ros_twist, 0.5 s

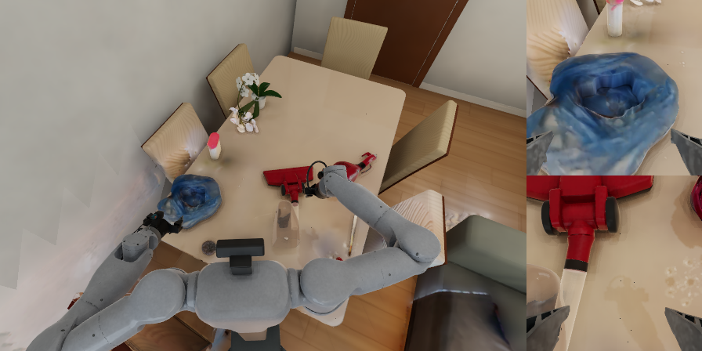R 428 -288 182, 31 7 -95, 5 -100 -6, 64. L 352 309 181, 78 -19 -59, -25 -97 -2, 83. Camera -149 -44 1236, 54 -2 -84, -4 -100 0

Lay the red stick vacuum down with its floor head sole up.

right_twist: {linear: {x: 0.061, y: 0.083, z: -0.045}, angular: {x: -0.06, y: 0.39, z: -0.18}}
right_gripper: {position: 0.057}
left_twist: {linear: {x: 0.000, y: 0.000, z: 0.000}, angular: {x: 0.00, y: 0.00, z: 0.00}}
left_gripper: {position: 0.083}
